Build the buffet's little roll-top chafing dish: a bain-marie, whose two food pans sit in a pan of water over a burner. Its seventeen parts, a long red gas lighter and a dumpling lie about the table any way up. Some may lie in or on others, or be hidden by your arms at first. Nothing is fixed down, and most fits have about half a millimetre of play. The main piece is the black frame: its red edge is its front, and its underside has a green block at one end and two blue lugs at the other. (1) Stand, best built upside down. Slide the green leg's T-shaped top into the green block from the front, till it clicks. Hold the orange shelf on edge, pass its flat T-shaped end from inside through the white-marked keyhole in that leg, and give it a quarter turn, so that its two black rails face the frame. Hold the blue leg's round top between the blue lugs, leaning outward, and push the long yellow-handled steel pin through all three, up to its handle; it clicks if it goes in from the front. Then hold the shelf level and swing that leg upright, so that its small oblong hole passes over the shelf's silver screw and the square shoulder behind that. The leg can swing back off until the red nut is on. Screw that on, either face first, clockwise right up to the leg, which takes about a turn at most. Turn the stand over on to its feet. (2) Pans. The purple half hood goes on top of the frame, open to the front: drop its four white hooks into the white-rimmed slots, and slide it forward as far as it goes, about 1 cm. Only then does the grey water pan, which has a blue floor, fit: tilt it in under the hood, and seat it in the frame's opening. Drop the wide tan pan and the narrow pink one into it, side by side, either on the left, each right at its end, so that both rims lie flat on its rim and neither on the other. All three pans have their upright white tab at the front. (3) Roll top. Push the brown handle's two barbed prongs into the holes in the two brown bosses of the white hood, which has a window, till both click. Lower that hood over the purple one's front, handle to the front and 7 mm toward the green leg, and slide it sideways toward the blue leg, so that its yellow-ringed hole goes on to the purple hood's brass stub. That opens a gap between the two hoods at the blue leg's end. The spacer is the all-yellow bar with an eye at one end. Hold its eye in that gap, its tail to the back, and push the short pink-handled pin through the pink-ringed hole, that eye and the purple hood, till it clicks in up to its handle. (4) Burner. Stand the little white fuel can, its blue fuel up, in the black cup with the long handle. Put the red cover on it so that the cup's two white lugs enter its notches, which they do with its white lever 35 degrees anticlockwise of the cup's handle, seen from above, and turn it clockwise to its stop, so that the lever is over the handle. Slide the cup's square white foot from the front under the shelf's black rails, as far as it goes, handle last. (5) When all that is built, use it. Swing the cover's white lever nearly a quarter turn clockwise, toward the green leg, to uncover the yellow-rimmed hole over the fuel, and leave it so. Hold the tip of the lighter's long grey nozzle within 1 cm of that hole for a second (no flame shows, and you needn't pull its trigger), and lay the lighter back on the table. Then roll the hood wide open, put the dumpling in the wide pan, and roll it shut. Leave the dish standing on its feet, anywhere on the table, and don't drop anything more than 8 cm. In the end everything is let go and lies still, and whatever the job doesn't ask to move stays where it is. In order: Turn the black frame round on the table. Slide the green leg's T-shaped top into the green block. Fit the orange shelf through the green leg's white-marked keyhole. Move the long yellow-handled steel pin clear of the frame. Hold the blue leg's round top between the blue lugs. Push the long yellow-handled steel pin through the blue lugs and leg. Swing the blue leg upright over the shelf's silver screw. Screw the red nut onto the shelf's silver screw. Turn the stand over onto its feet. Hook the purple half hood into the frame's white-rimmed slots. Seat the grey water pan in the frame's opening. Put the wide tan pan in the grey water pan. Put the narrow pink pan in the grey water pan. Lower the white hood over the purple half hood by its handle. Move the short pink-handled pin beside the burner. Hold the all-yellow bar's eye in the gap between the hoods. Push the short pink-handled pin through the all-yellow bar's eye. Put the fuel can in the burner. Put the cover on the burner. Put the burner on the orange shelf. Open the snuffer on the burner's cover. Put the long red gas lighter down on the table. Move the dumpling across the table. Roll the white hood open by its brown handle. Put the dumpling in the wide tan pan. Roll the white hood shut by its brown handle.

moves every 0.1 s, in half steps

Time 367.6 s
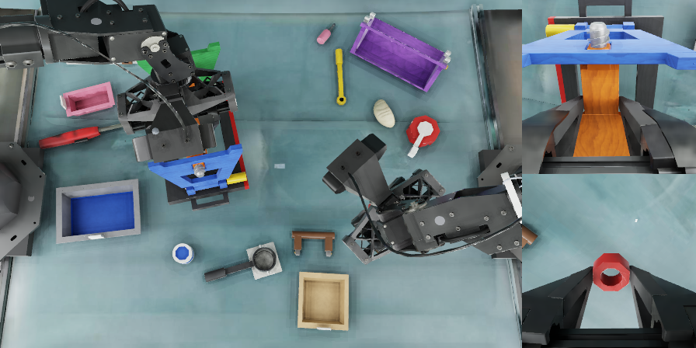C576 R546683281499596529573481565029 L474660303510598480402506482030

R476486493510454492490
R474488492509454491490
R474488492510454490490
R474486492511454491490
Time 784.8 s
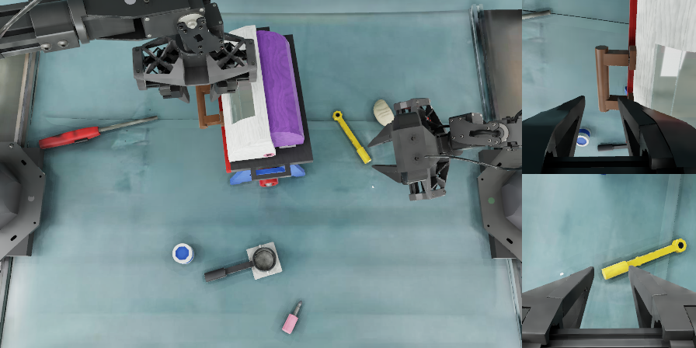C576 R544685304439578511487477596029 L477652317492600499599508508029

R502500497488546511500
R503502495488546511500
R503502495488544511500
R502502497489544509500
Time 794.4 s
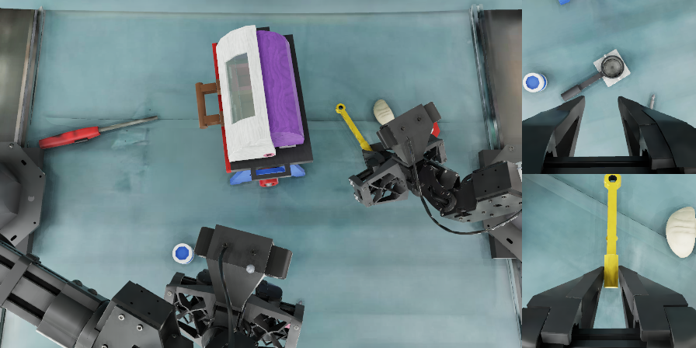C576 R543689309464571561587501550011 L494651252513588546596500472029

L526526450515510493500
L528536439516512494500
L518526454512508496500
L518530457513508495500
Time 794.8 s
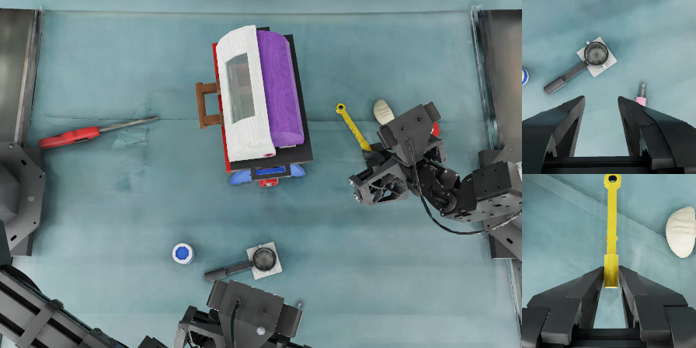C576 R543689309464571561587501550011 L497657243518584552594501466029

L523540457516508494500
L524550451517512493500
L516534463512510494500
L516536467512510494500
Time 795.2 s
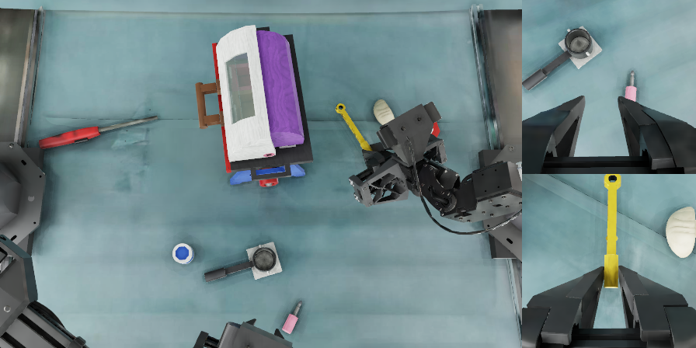C576 R543689309464571561587501550011 L500666236523578558592502460029

L523546470515510493500
L523558470517510493500
L517540475512508494500
L512532479511508495500
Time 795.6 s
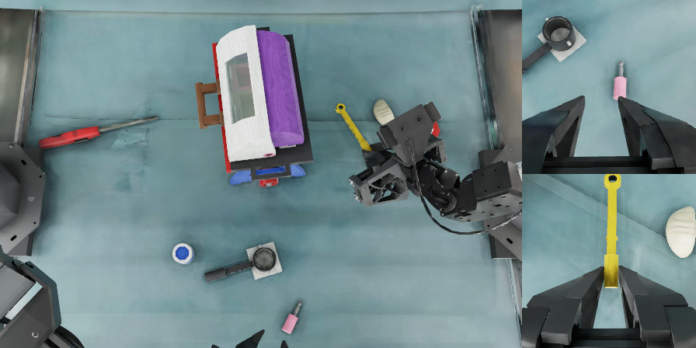C576 R543689309464571561587501550011 L503675232528573563590504456029

L514530488509506494500
L514528490509506494500
L513522492506506495500
L512516494506504495500
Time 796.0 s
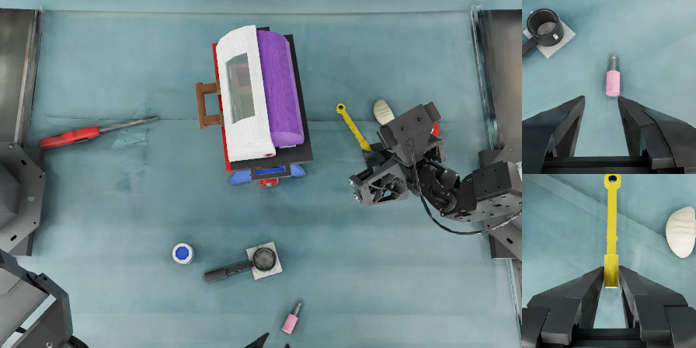C576 R543689309464571561587501550011 L504681231531570565588505453029

L510510492505504493500
L507508493503504495500
L507506493503504495500
L508508496505502496500
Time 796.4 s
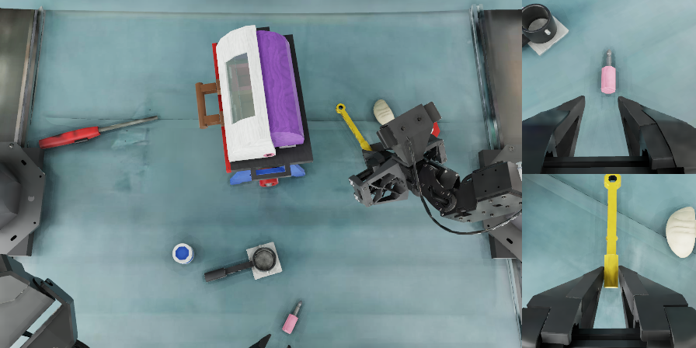C576 R543689309464571561587501550011 L505684230533568566587505452029

L507508493503502495500
L506500495
L505494496
L505490496
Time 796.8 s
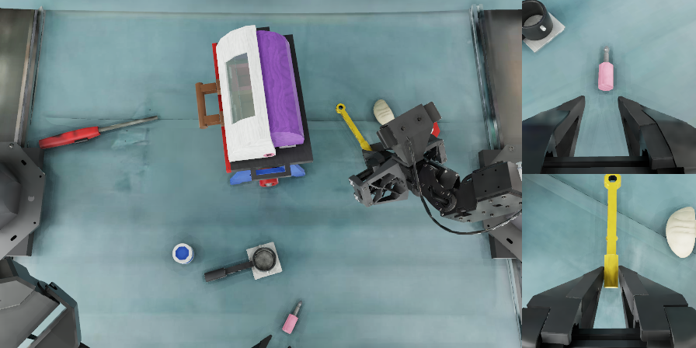C576 R543689309464571561587501550011 L506686229534566567587505451029

L504490498
L504490498
L504490498
L504490498
L504490498
L504490498
L504490498
L502492497
L501492498
L501492498
L501494498
L501492498
L501492498
L501494498
L501494498
L503494500
L501492498
L508506510
L513516519501502498500
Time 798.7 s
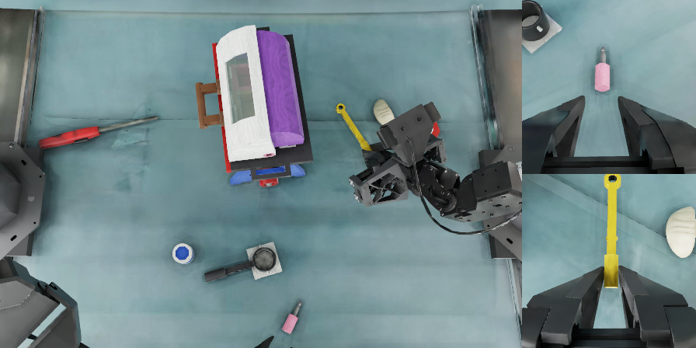C576 R543688309464571561587501550011 L506686229535566566587504451029

L513520524
L513522531
L511520532
L509518529
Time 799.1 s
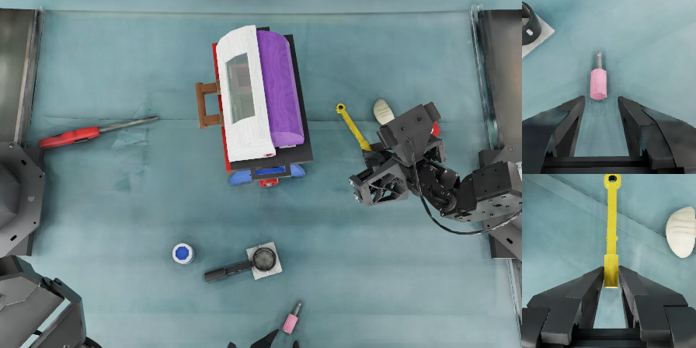C576 R543688309464571561587501550011 L508690231536566566586503449029

L507514522
L505512521
L507514522
L506514523
